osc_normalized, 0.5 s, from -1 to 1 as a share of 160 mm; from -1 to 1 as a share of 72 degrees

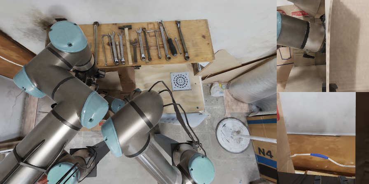R 418 336 227, 37 90 -25, 7 24 97, 26. L 430 162 441, 2 14 -99, 18 97 14, 4. Camera 216 -36 1024, 22 -1 -97, -5 -100 0

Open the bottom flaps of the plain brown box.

[-0.007, 0.298, 0.110, 0.100, -0.024, 0.029, -0.98, 0.000, 0.000, 0.000, 0.000, 0.000, 0.000, 1.00]
